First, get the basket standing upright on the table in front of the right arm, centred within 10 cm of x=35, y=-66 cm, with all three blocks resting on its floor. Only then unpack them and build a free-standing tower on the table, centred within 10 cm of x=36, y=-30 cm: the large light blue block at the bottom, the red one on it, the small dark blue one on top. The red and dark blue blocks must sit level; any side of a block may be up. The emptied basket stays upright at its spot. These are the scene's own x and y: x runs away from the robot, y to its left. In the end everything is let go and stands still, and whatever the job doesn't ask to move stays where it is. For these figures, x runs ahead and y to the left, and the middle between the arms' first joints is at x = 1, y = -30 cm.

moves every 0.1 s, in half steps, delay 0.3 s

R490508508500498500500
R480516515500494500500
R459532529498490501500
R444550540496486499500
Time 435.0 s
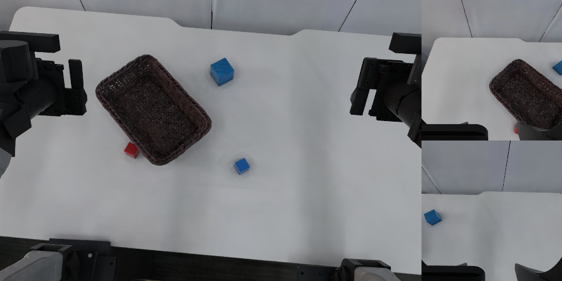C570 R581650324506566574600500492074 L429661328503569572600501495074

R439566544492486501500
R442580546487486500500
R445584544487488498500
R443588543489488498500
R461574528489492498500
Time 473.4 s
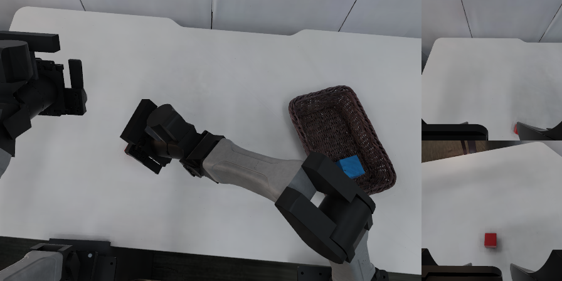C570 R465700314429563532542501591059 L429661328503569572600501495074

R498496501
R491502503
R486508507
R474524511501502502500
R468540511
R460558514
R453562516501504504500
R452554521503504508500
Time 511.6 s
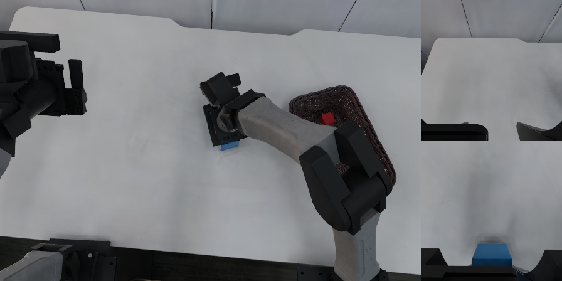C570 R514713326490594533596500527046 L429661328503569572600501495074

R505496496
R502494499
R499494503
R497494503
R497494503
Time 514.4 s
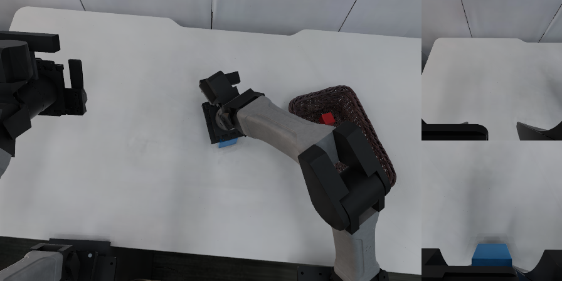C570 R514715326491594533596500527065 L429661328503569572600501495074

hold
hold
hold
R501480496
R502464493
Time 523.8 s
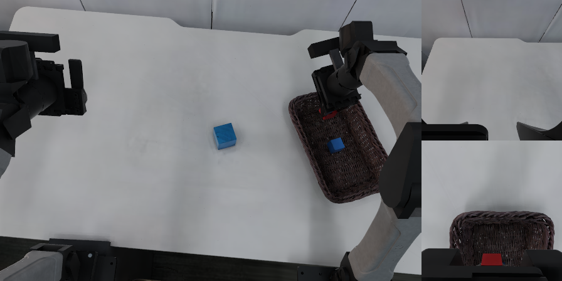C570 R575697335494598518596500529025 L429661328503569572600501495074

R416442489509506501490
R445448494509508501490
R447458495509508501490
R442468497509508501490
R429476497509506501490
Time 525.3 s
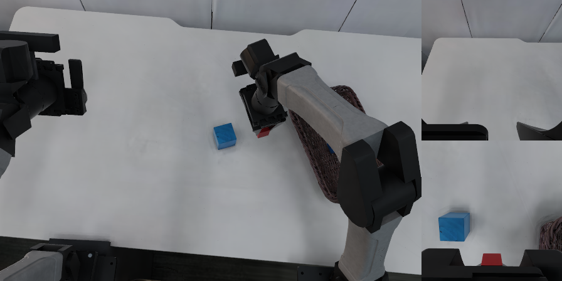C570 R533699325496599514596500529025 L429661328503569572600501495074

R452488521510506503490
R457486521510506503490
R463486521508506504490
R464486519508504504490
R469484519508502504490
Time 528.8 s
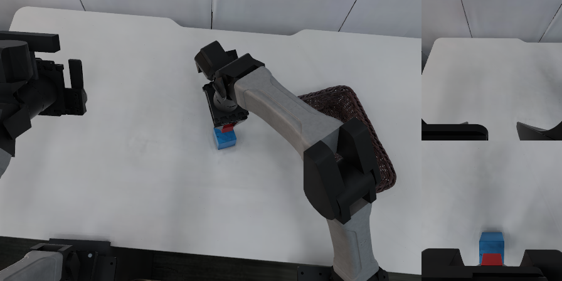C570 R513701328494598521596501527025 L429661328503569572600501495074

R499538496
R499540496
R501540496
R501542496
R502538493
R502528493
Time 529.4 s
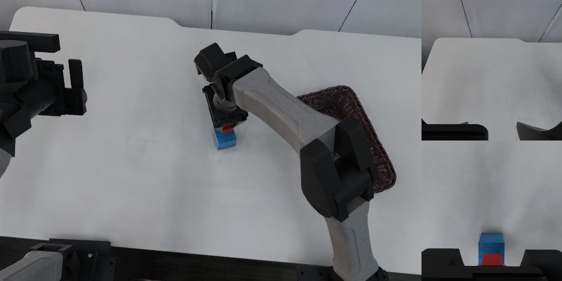C570 R513702329494598521596500526025 L429661328503569572600501495074

R499514498
R497510499
R499510498
R499510498
R501510496499500498529
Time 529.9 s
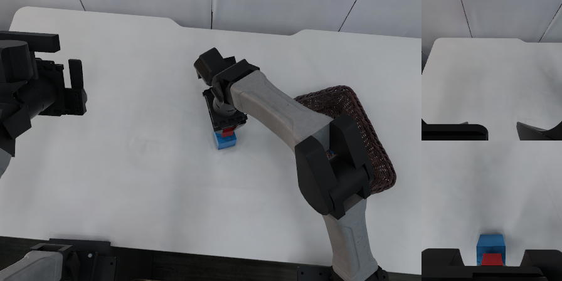C570 R513706328495598519597500526025 L429661328503569572600501495074

R501508496497500499529
R501506497499500498528
R499504498499500498507
hold
hold
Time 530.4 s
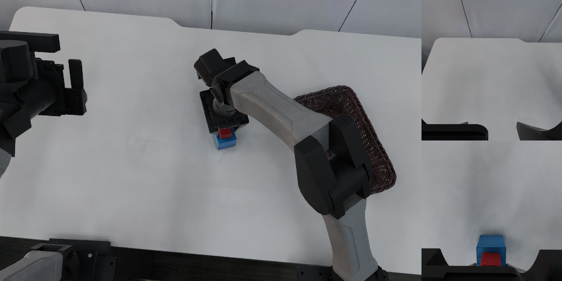C570 R513707328495598519597500526055 L429661328503569572600501495074

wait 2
R502482499
R503466497
R507420491
R509376484
R532344483505498502500
R530362488508498504500
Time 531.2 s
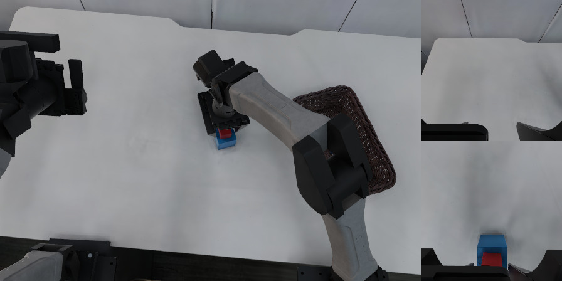C570 R513707327496598517597499526053 L429661328503569572600501495074

R554358479510498505500
R574392483510498503500
R598420483507496502500
R612442480504494501500
R585460483504492501500
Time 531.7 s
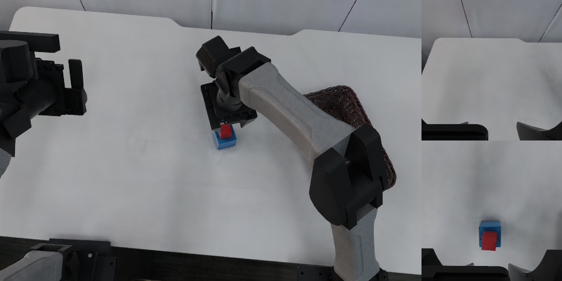C570 R517689325495598520597500525053 L429661328503569572600501495074

R575472489508490504505
R572480494510490505505
R581484495513490508500
R563478506514490510500
R563480510517490511506
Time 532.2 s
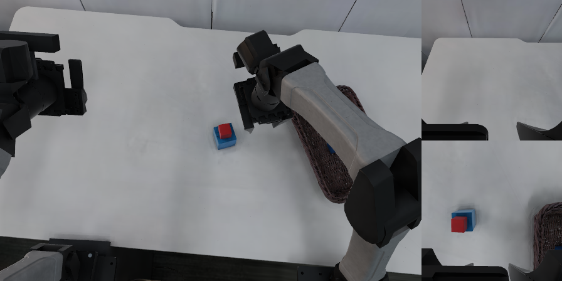C570 R535687321498598518597497524058 L429661328503569572600501495074

R560484513518488511506
R570492506517486511500
R558486508516488509500
R559488511518488509500
R560488513518486511500
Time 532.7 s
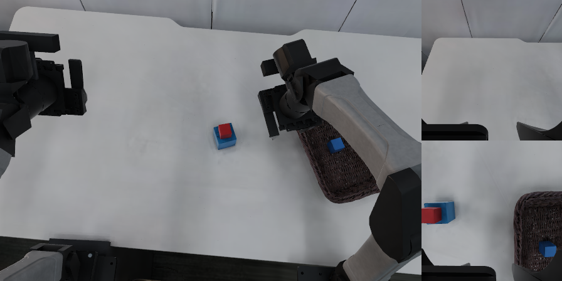C570 R551690319497598520597498524065 L429661328503569572600501495074

R570494507518486511500
R558488510518488509500
R559490511517488507500
R561490513519486506500
R567494511520486508500
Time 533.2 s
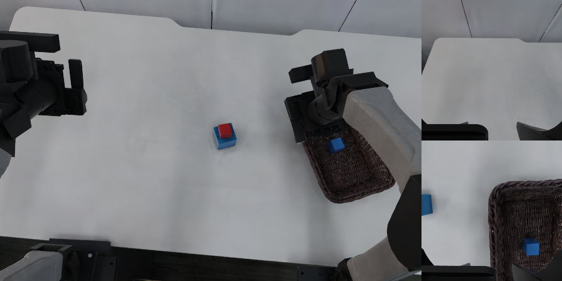C570 R566695318496598521597499523065 L429661328503569572600501495074

R562490508517488507500
R551486512518488504500
R537482515518486504500
R532484512518486504500
R529482511516488505500
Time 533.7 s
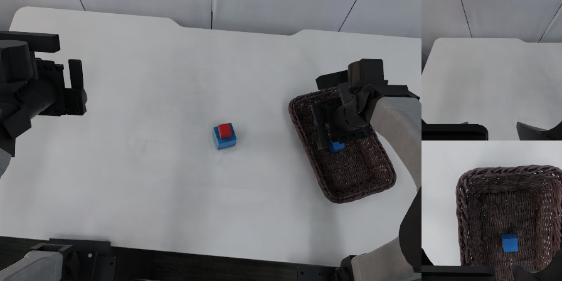C570 R579698317494597524597500524065 L429661328503569572600501495074

R527480512516490503500
R521478512516490503500
R517480511514490504500
R515480507514492504500
R517482507512492504500
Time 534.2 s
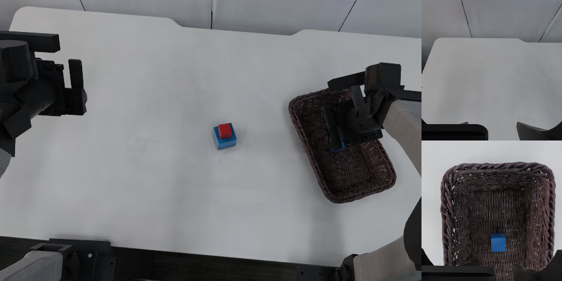C570 R585700317492596526596501527065 L429661328503569572600501495074

R517482507512492504500
R511480509511492502500
R505480509511492502500
R501480508511492502500
R498480507511494502500
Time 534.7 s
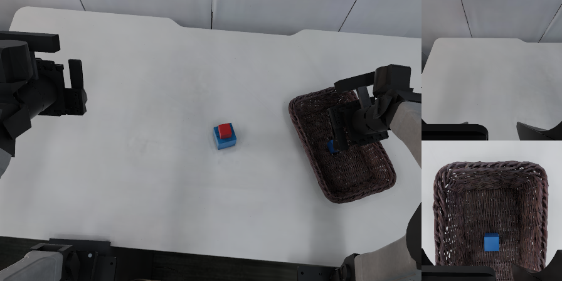C570 R588700317491596527596501527065 L429661328503569572600501495074

R500480506510494503500
R500480506510494503500
R501478508509496501500
R502482506509498501500
R499490504
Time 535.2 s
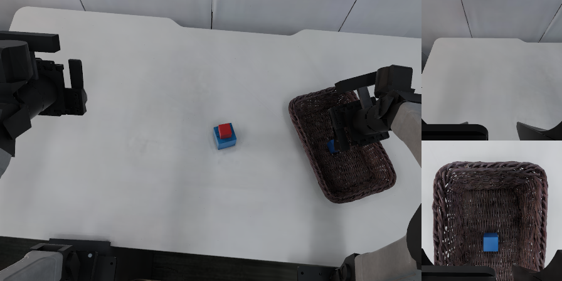C570 R588700318490595528596501529065 L429661328503569572600501495074

hold
R499504498
R499504498
R501504497
hold
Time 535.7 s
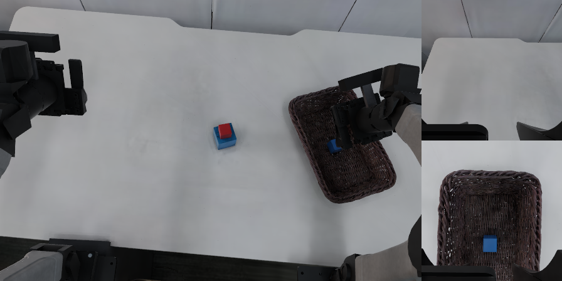C570 R588697319489594532595501530065 L429661328503569572600501495074

hold
R501510504
R501516510502500499500
R500530513504502499500
R498544513
R498560513
R495570516
R494570513
R493562511496504499500
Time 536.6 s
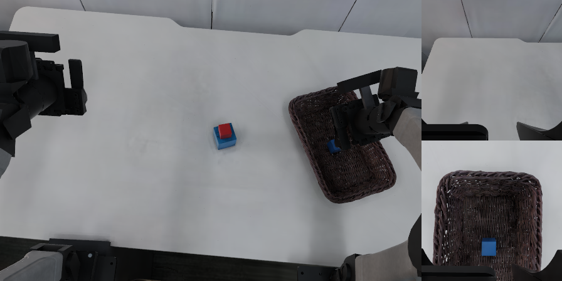C570 R588701320490593535595499530065 L429661328503569572600501495074

R493550511
R493544511
R494540506
R494538502496504499500
R494534500494504500500
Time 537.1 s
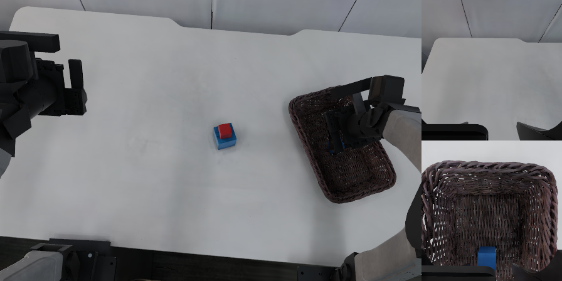C570 R588711321489593534595500531065 L429661328503569572600501495074

R493532498494504500500
R492526496494504500500
R492522494494504500500
R494520494492504501500
R494520494492504501500
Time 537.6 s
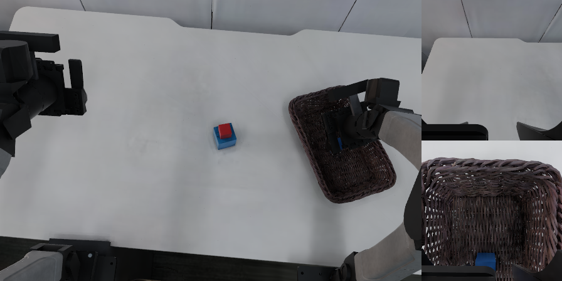C570 R588714322489593535595500530065 L429661328503569572600501495074

R494518494492504501500
R494514496494504500500
R497504499497502499460
R501500502499502498460
R503498501499500498460
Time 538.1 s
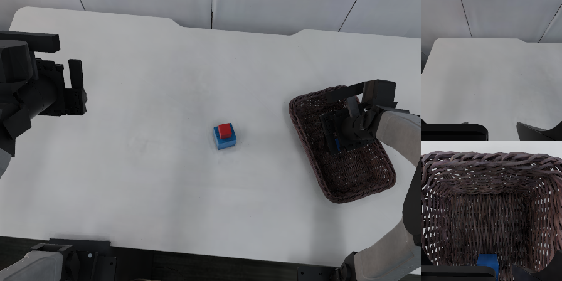C570 R587717321489594532595502530065 L429661328503569572600501495074

R505498502499500498470
R503498501499500498475
R503498503499500498475
R503498501499500498475
R503484501
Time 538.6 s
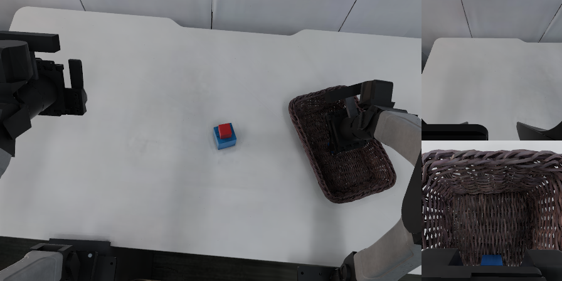C570 R587717321489594532596502529026 L429661328503569572600501495074

R503468501
R494428502
R486390503
R461360505
R440346504
R422378495503502501490
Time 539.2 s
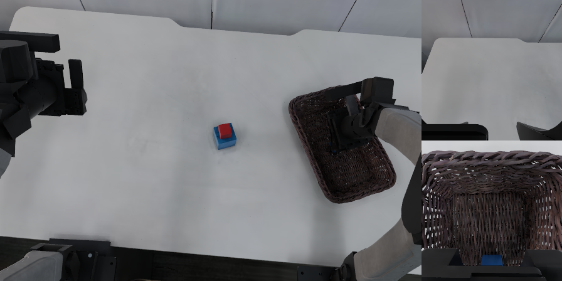C570 R587712321490595529596501529026 L429661328503569572600501495074

R416416484497506503490
R418444476492508503490
R449462475492508503490
R447466487498508501490
R437472496501508502490
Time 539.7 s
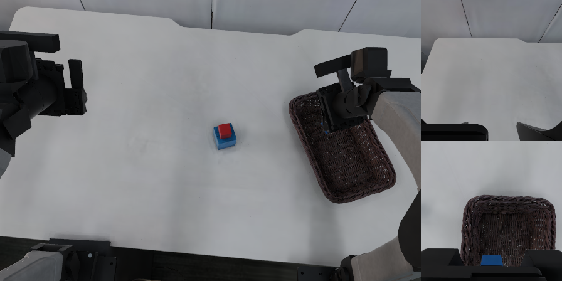C570 R572693325490594532595500532026 L429661328503569572600501495074

R422474501503508501490
R437478503503506503490
R439490502501508502490
R439502502498510501490
R424506505498508501490
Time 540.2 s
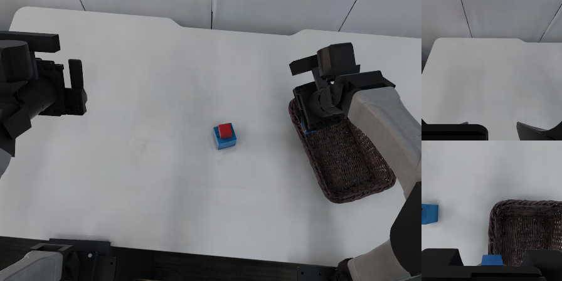C570 R558689324490594532595500532026 L429661328503569572600501495074

R437502503
R436498505501506502490
R436498510501508502490
R422500514501508502490
R439500506
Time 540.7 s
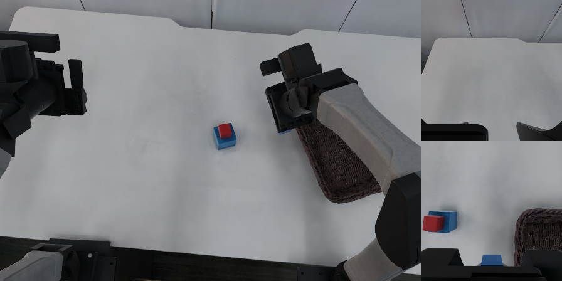C570 R545691324491595531595500530026 L429661328503569572600501495074

R439502500499506503490
R437502503499508503490
R432502506500508500490
R439502502
R451502498
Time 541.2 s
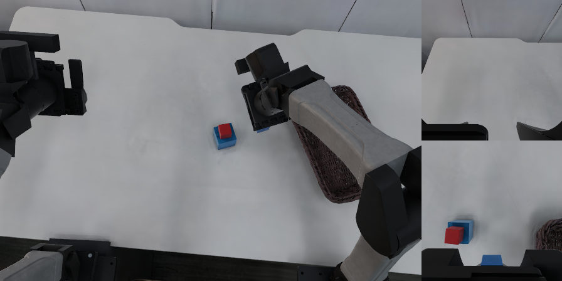C570 R532693327491594532596499528026 L429661328503569572600501495074

R464500500
R468498500
R473498501
R475498496
R479498495
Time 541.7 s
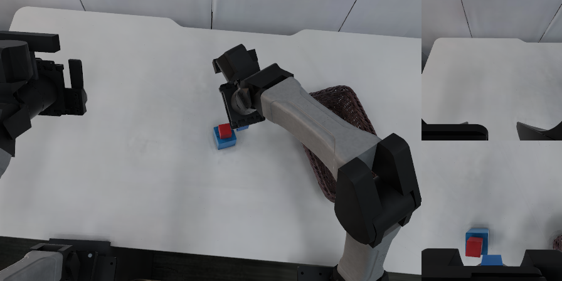C570 R521695328492594533596499527026 L429661328503569572600501495074

R484498495
R484498497
R482498498
R486498496
R492496494
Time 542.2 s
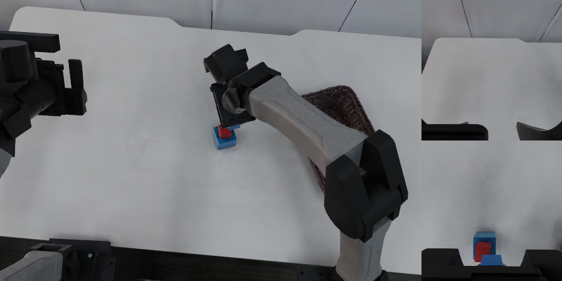C570 R516695329492594533596499527026 L429661328503569572600501495074

R495496493
R498496494
R499496496
R499496496
R499496496
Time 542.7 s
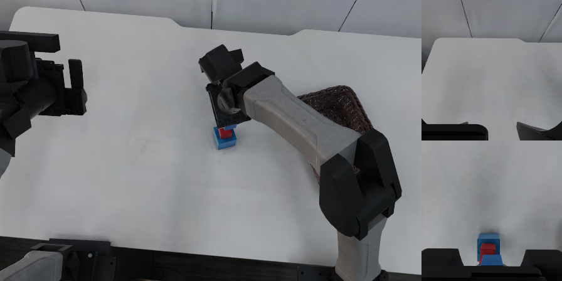C570 R514695329492594533597499526026 L429661328503569572600501495074

R499496496
R499498496
R499498496
hold
hold
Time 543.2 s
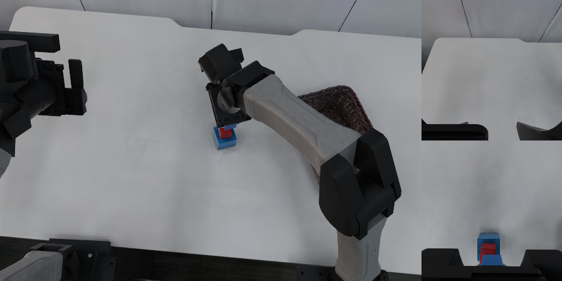C570 R514695329493594532597499526026 L429661328503569572600501495074

hold
hold
R492506501501504502490
R488510502501510504490
R486518503501512504490
R489524504503512503490
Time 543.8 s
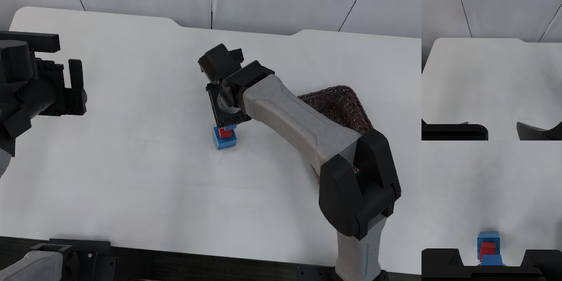C570 R514695328493595532597499526026 L429661328503569572600501495074

R494524506503508501490
R496524508
R500524506
R502520506
R504520505
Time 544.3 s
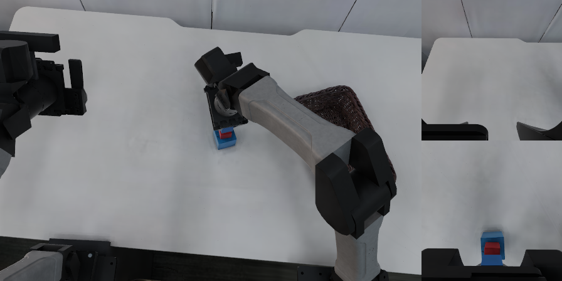C570 R512697327493595531598500521026 L429661328503569572600501495074

R505520502
R506520500
R506522500
R506520500
R504516501
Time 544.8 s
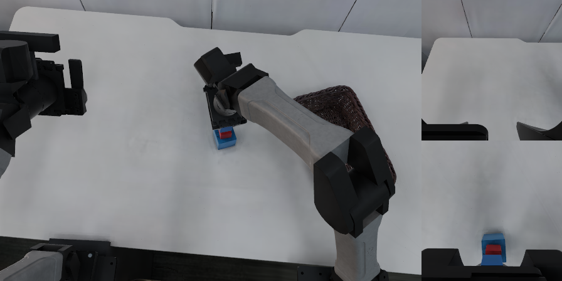C570 R512698328493595531598501520026 L429661328503569572600501495074

R501508504
R499504504
R499504504
hold
R502504499499500498528
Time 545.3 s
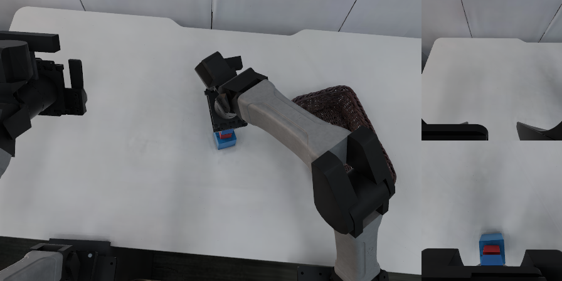C570 R513700328494595532598500520026 L429661328503569572600501495074

R502504499499500498528
R501502497499498498527
R501502497497498499507
hold
hold
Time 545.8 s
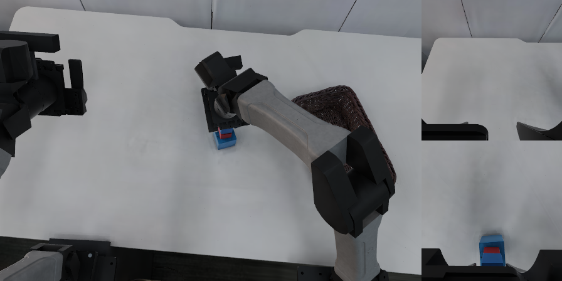C570 R512700328494594533598500520055 L429661328503569572600501495074

hold
hold
R501486497
R501478496
R502450489503500501505
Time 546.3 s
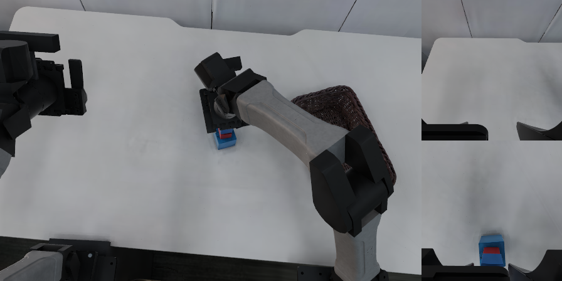C570 R513701328494594532598499520053 L429661328503569572600501495074

R503420484507500502505
R502388482512500504519
R501358485520500508515
R498372494520500510508
R499402503518502509500
R499440504510502505500
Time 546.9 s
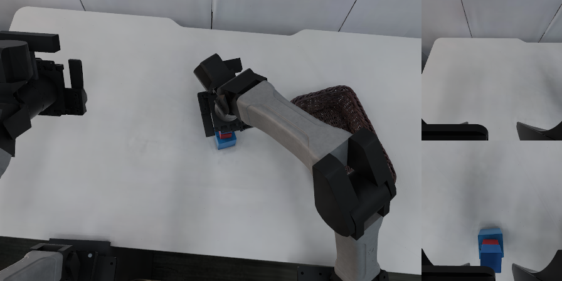C570 R514695324496595531598498521075 L429661328503569572600501495074

R502460499505502502500
R502462499505502502500
R501462502508502504500
R499464504508502504500
R497468503508502504500
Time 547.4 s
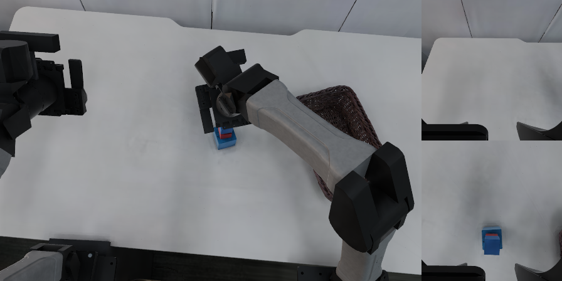C570 R514688324494593535598499521074 L429661328503569572600501495074

R497474503506502504500
R496486501
hold
R502506499
R502506499
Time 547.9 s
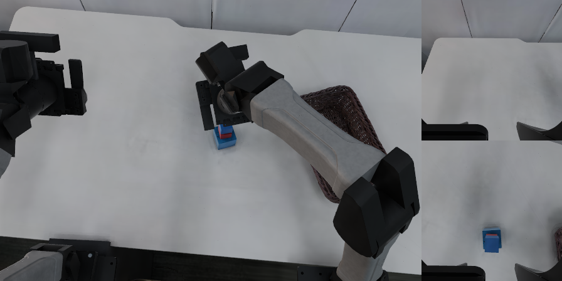C570 R513682325492592539598500520074 L429661328503569572600501495074

R500506500
R500506500
R502506499
R500506500
R500506500
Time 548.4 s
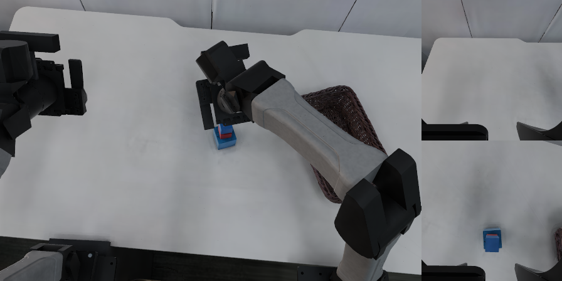C570 R513682325492592539598500520074 L429661328503569572600501495074

R500506500
R500506500
R500506500
R500506500
R500506500
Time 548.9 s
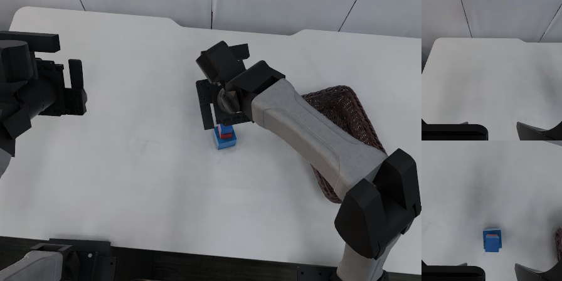C570 R513682325492592539598500520074 L429661328503569572600501495074

R500506500
R500504500
R500504500
R502504499
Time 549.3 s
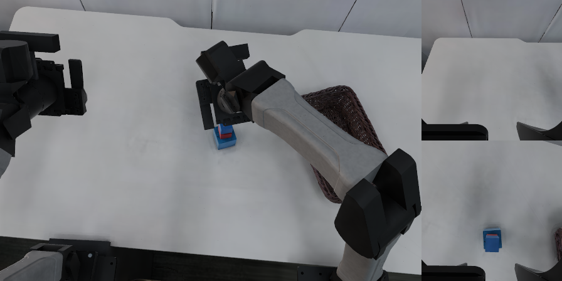C570 R513682325492592539598500520074 L429661328503569572600501495074

R500504500
R500504500
R500504500
done
